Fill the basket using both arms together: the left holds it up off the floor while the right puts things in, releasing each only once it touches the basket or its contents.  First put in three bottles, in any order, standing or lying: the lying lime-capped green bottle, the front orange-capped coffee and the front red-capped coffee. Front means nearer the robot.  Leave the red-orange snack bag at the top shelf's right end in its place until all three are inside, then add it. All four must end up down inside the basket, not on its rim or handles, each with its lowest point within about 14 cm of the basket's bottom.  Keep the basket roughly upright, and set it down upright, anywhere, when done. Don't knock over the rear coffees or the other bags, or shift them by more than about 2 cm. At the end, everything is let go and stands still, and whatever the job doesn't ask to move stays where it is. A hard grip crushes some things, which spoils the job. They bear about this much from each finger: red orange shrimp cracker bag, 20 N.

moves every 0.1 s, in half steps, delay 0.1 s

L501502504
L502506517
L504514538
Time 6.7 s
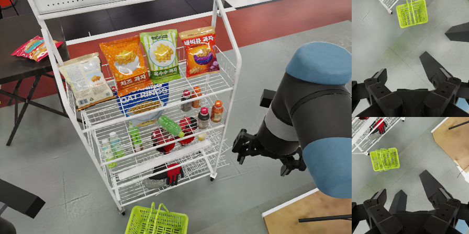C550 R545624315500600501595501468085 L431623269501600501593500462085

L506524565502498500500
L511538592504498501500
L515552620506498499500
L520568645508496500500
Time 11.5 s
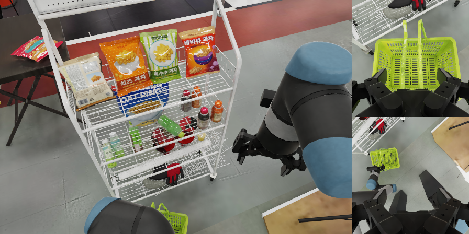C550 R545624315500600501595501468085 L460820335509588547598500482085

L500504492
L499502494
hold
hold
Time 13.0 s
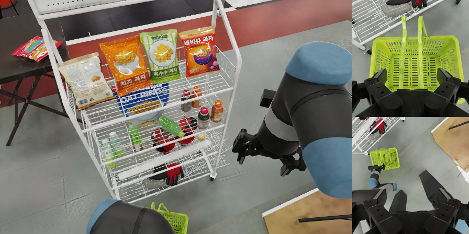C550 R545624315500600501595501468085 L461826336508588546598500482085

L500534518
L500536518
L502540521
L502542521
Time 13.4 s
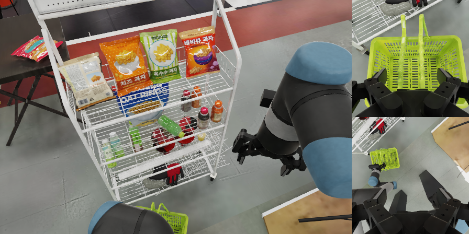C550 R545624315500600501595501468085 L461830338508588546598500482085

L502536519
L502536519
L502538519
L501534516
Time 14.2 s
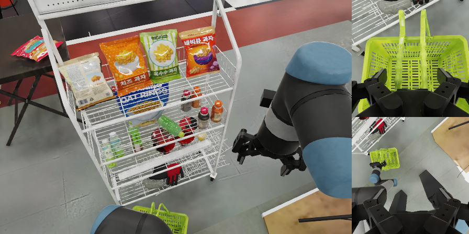C550 R545624315500600501595501468085 L462838342508588546598500482078

L498504502500500500460
L498502502500500500460
L498502502500500500460
L498500500500500500460
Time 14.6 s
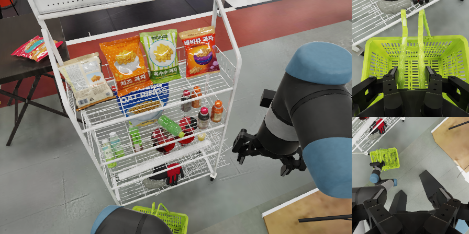C550 R545624315500600501595501468085 L462838343508588546598500482040

L500500500500500500466
L500500500500500500476
L500500500500500500480
L500500500500500500494
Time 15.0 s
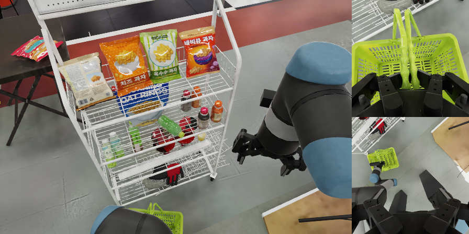C550 R545624315500600501595501468085 L462839343508588546598500482003

hold
hold
hold
hold
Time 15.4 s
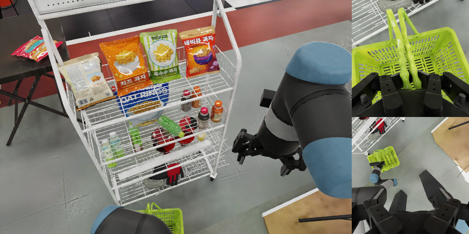C550 R545624315500600501595501468085 L462839342508588546598500482000

hold
hold
hold
L503488497
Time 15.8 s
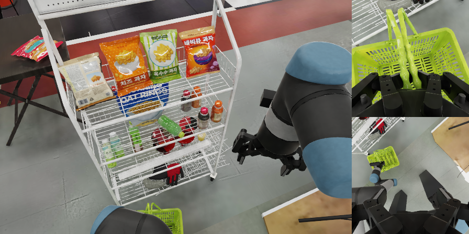C550 R545624315500600501595501468085 L462839342508588546598500482000

L506476493
L506472493
L510464492
L512460490
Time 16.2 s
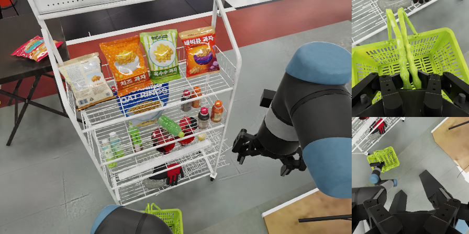C550 R545624315500600501595501468085 L462837341508589546598500482000

L515456489
L517452487
L514460491
L517460489
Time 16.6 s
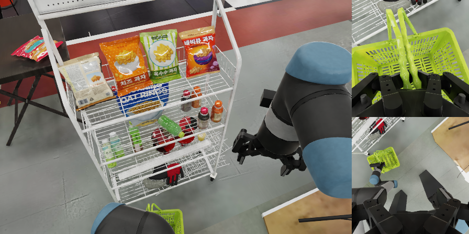C550 R545624315500600501595501468085 L463833339508589546598500482000

L519462488
L521460486
L521462486
L518468492
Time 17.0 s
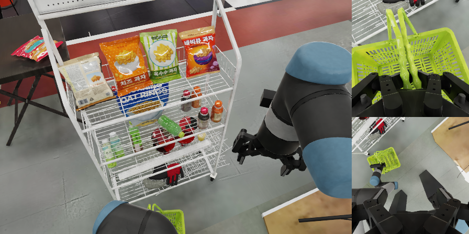C550 R545624315500600501595501468085 L465830337508589546598500482000

L513476497
L508484500
L505488503
L505490505
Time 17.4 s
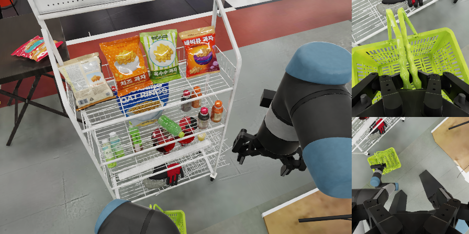C550 R545624315500600501595501468085 L466827336508589546598500482000

L503492505
L503494505
L502498502
hold
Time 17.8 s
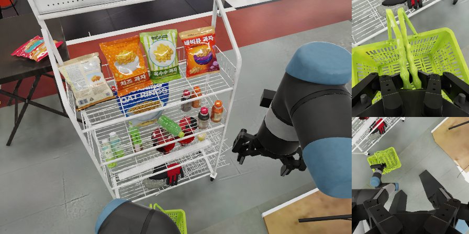C550 R545624315500600501595501468085 L467826337508588546598500482000

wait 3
L501490506
L504458521
L507410542
L511352564
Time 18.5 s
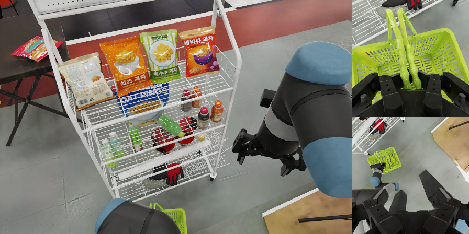C550 R545624315500600501595501468085 L467824338508588546598500482000

L512296576500498500500
L508248577
L504292558
L498270545498496500500
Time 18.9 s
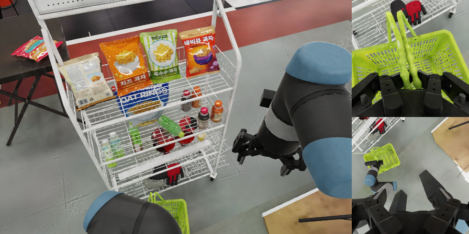C550 R545624315500600501595501468085 L469803347508588547598500482000

L492256527
L485236511
L485290501
L481296486500496500500
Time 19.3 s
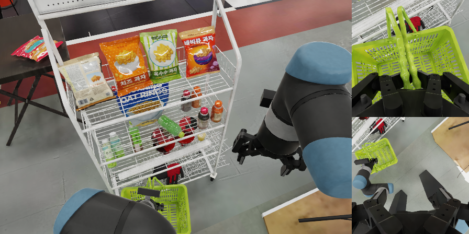C550 R545624315500600501595501468085 L469774351508588547599500483000

L477316475
L476334468
L478368469
L485410476
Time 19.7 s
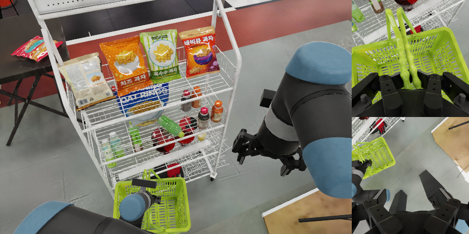C550 R545624315500600501595501468085 L467750350507588547599500484000

L489448483
L492474490
L495488495
L495496495
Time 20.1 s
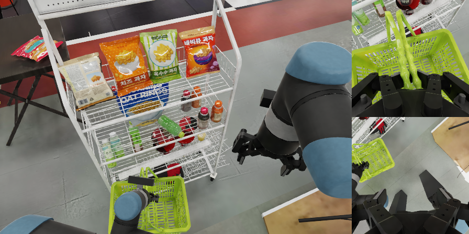C550 R545624315500600501595501468085 L465742347507588547599500485000

L497500497
L497500497
hold
hold
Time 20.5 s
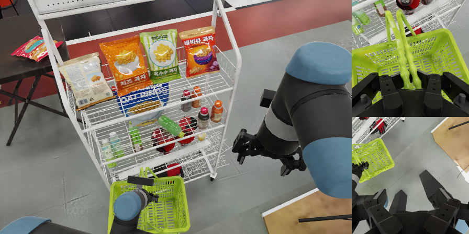C550 R545624315500600501595501468085 L465741347507588547599500485000

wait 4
R499502506
R497506522502498500500
R494512548503494503500
R487520577507490506500
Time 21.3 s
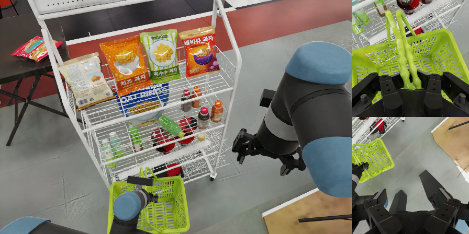C550 R545625316500600502595501468085 L465742347507588547599500485000

R482530611510484508500
R475540644514480509500
R470554674518476510500
R465568697520472512500
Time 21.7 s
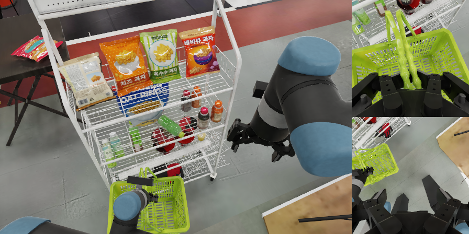C550 R543628328497600505596505473085 L465742347507588547599500485000

R459582718524468513500
R453598733526464514500
R447614742530460515500
R457592687524468511500
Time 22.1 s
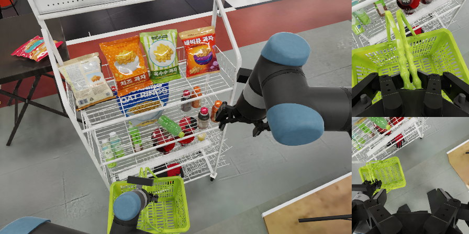C550 R539638353490599513598512486085 L465741347507588547599500485000

R455604689527466510500
R450618692528464510500
R443642705532460511500
R453616662525468507500
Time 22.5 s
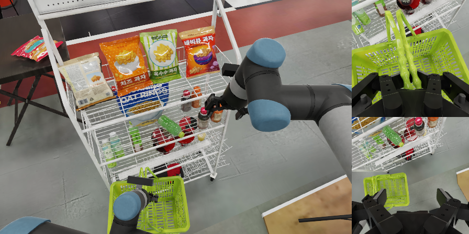C550 R534651377483596522599517502085 L465741347507588547599500485000

R448632663529466508500
R443646659531462509500
R436668664535458508500
R430688661539454508500
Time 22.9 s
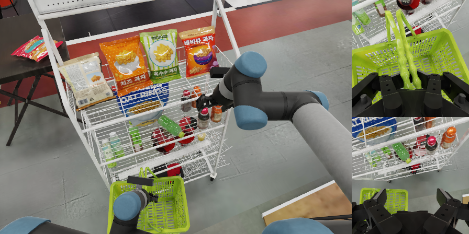C550 R528667397476592530596519519085 L465741347507588547599500485000

R428698650541454507500
R429704630541454507500
R429704609542454505500
R430700587540456505500
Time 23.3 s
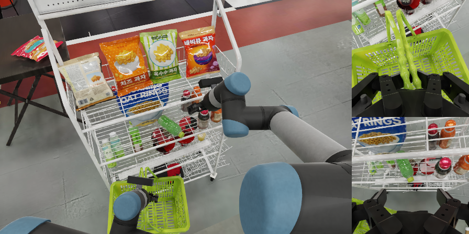C550 R520691416466586539590518539085 L465741347507588547599500485000

R435690566540458503500
R439680546538462502500
R443666528534464501500
R450648516533468501500
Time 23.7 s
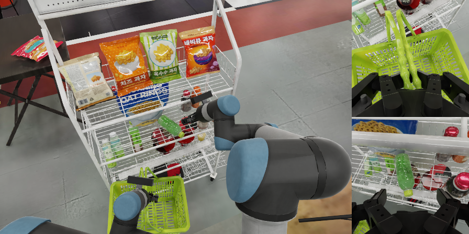C550 R512714425457578546582511557085 L465742347507588547599500485000

R456630507529472500500
R461608500524476501500
R468586497520482500500
R476562497514486501500
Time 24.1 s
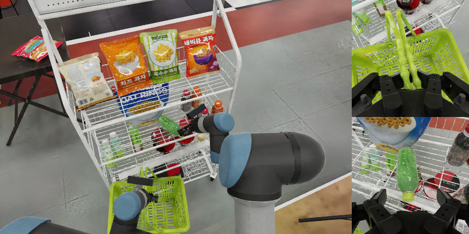C550 R507730426452572549574504567085 L465742347507588547599500485000

R484540497510492500500
R490522498506494499500
R494512501
R494506501
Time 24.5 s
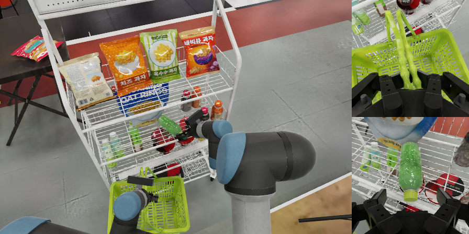C550 R505736426449570551571501570085 L465742347507588547599500485000

R496504501
R496502501
hold
hold
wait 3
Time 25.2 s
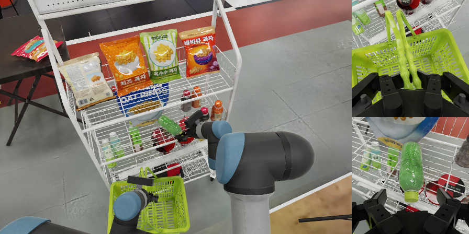C550 R504737426449570551570500571085 L465742347507588547599500485000

hold
R494506507497500497500
R487512514493500494500
R479518520492502492500
R479518520492502492500
R477522522492502492500
R476524524492500492500
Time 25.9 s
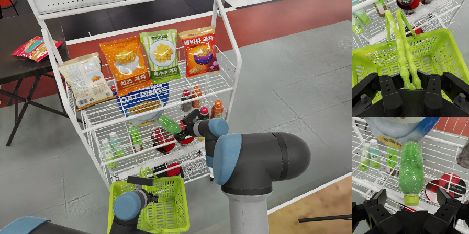C550 R502738428451572549571500571085 L465742347507588547599500485000

R476528525492500492500
R474530527492500492500
R481524520493500494500
R481526520493502494500
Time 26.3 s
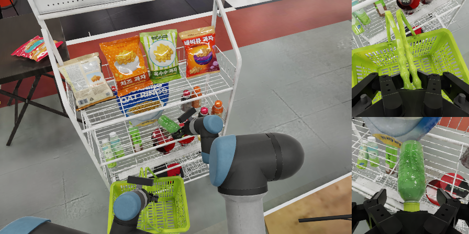C550 R499741431453575547571500571085 L465742347507588547599500485000

R481528520493502494500
R479530522493502494500
R476532524493500494500
R479528520495500495500
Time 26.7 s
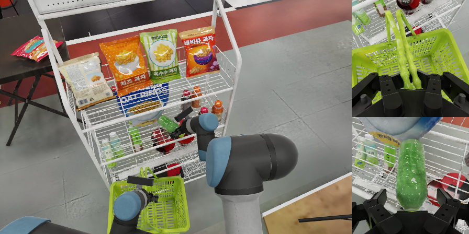C550 R497744433455577545571500571085 L465742347507588547599500485000

R482528519
R484530517
R489524512498500500460
R492518507498502500460
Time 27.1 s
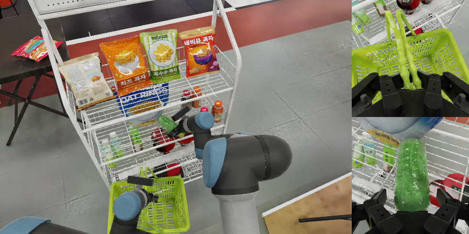C550 R494747436456579544571500571085 L465742347507588547599500485000

R497512503498502500460
R500506502
R500504500500500500460
R500504500500500500460
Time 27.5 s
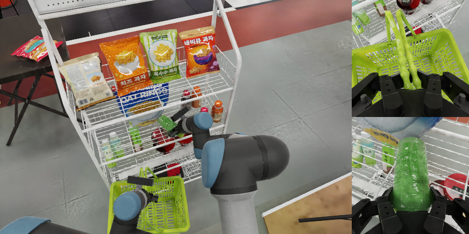C550 R493749437456579544571500571058 L465742347507588547599500485000

R500502498500500500460
R500502498500500500460
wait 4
R503492495
R505480489
R508472481
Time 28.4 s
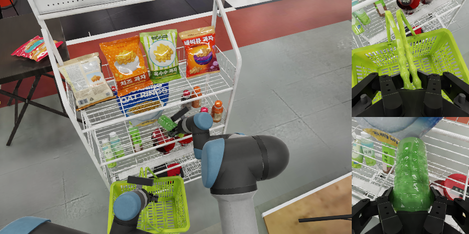C550 R493749436456579544571500571058 L465742347507588547599500485000

R509464477
R511456476
R511454476
R514452474
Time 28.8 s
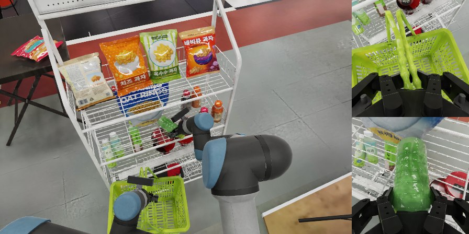C550 R494747433457579543571501571058 L465742347507588547599500485000

R514452472
R514452472
R515452470
R515452470
